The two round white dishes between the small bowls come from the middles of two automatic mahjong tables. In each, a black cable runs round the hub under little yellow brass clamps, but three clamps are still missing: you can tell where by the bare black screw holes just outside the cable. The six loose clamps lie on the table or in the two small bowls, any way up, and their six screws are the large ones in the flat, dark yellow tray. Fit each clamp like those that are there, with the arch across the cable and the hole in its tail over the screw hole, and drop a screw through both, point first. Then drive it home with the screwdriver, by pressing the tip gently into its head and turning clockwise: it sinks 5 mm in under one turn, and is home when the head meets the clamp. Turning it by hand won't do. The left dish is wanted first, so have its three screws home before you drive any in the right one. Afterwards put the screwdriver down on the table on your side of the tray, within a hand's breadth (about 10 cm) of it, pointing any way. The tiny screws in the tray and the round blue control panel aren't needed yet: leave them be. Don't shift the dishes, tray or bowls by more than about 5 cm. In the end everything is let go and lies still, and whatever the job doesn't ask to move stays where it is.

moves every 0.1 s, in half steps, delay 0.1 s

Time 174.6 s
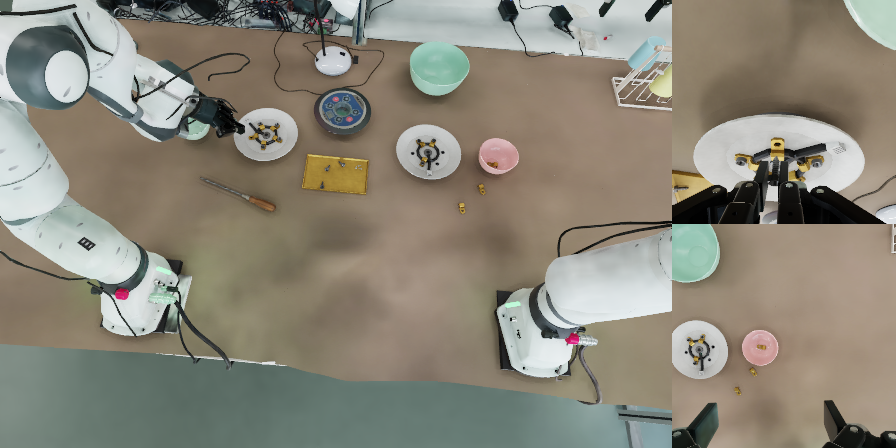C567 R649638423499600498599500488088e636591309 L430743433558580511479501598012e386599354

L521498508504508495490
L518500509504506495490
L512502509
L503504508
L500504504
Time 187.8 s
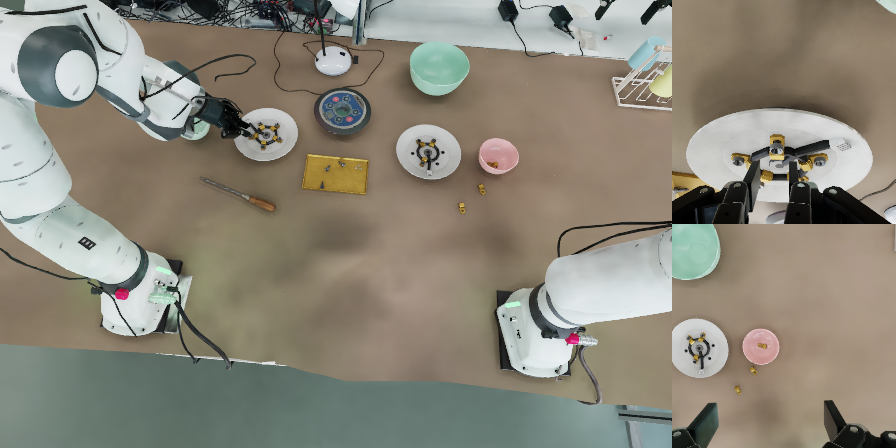C567 R647641423499600497599500488088e635591308 L434745434559580510484500599027e387601356

R432576465 L498426489519526512505
R435574462 L496422483519526512505
R438572461506502500500 L490422475517526511505
R440572462506502500500 L486422469517526513505
R440572462506502500500 L485424466517528513500
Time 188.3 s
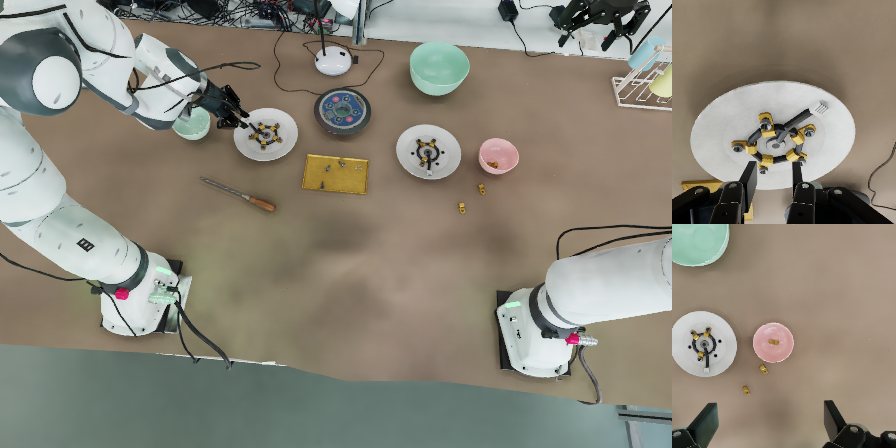C567 R635655419499600496599500489088e634590303 L434736436552585509502488599034e385597350

R438572461504504500500 L485422466515528512505
R437572463 L485422466515528512505
R436572465 L485424466515528512500
R437572468506502500500 L486422465513528511505
R437570468506502502500 L487422461513530511505
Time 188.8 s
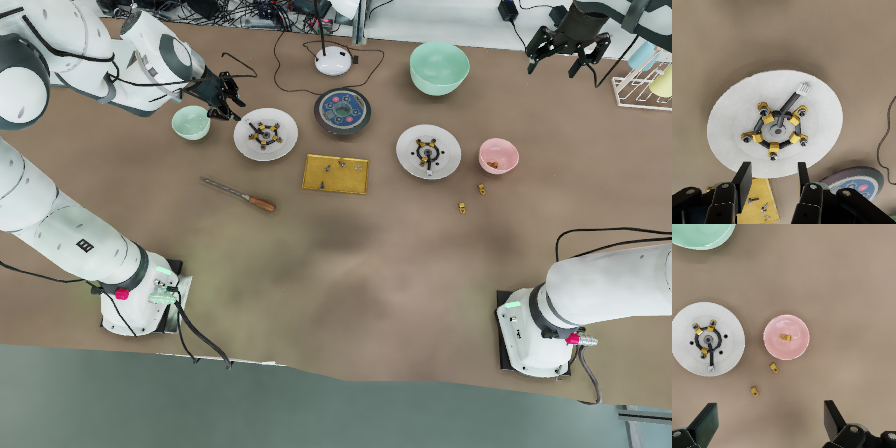C567 R624669414501600496599499489088e633590298 L433724435545589508523480595041e380593340

R438568466506502502500 L488422459511530511500
R436568465506504502500 L488422459509530510500
R436568465506504502500 L486424458509530510500
R434566466505504504500 L486426458509532510500
R434566466505502504500 L483426459508532512500
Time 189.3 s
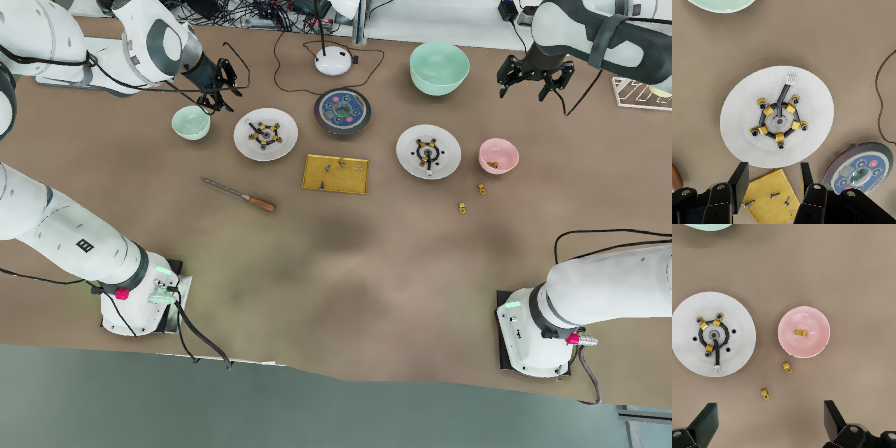C567 R613684410501600497599498489088e632590296 L432712433538592508543475587046e374591331

R436566467505502504500 L483426461508532512500
R437566469505504504500 L484424464506532511500
R437568469503504503500 L482424468506532513500
R436570471 L482426469508534514500
R435570475 L483428472508534514500
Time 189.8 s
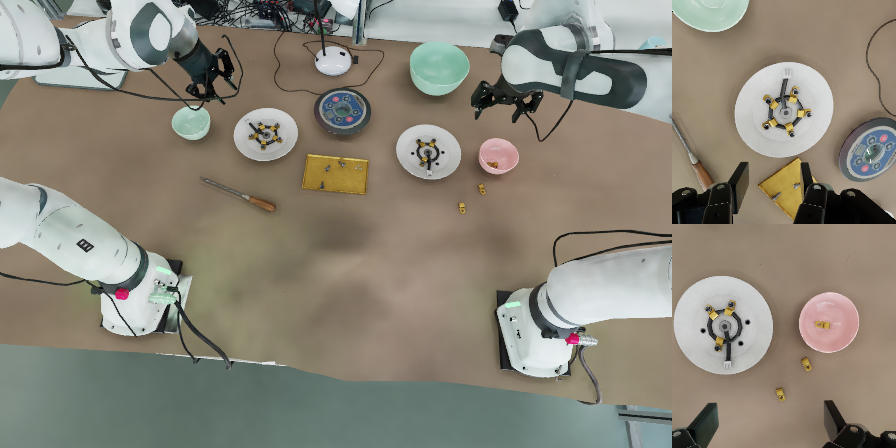C567 R601697404501600498599499489088e630590296 L431700429532595506560475576046e369590323

R434574477 L482432474508536514500
R431578480 L480432473508538514500
R431580480501504503500 L478434474505540515500
R449558487 L477430472506544517500
R468536494 L477424472505550519500
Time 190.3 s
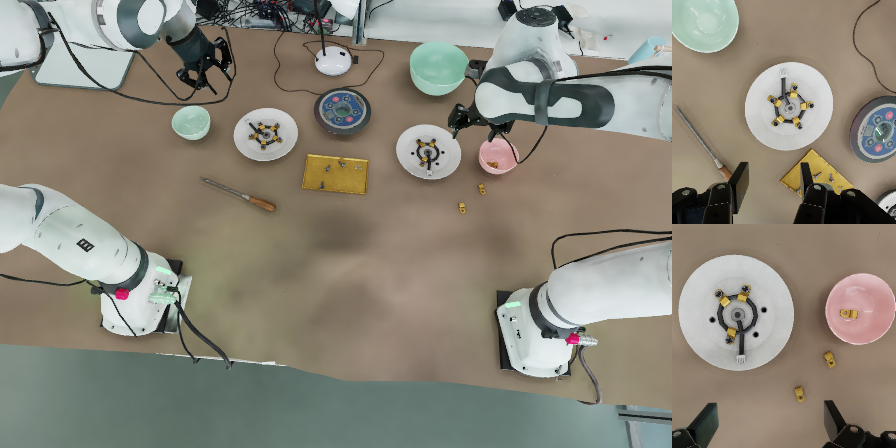C567 R590710399501600499599499489088e628590298 L429689426525597505576477560046e367590318

R484514502 L477422472507552520500
R492502505 L478428472505552519500
R493500506 L481444476503540514500
R494500504 L481454476501538513500
R495502502 L483462476501538513500
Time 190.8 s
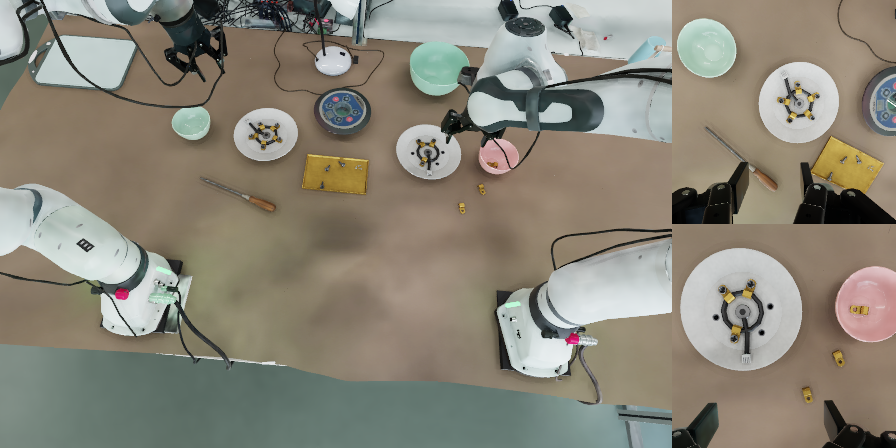C567 R588713399501600499599499488088e627590300 L427678424516599503591484537046e366590315

R496502500 L483464476501538513500
L487470478500530511500
L490472477500530511500
L488474476499532513500
L488472476499536513500
